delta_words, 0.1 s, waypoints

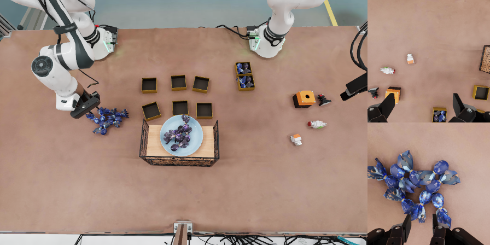R -467 832 383, 0 100 0, -76 0 -66, 36. L 482 475 252, -9 100 -4, -99 -9 -12, 89. Camera 934, -2 94 35, 100 2 0

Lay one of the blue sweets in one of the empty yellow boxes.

R left 42 down 20 near 6 ccw 14 close 1
